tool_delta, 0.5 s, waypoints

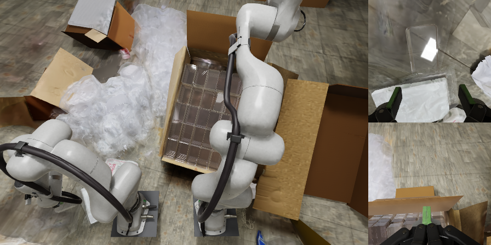R 377 461 851, 19 66 73, 96 2 -27, 0. L -715 1235 251, 2 100 0, -35 1 94, 91. Camera 1380, 2 84 54, 100 -2 0

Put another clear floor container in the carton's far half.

R500500500 L533487532499502495499
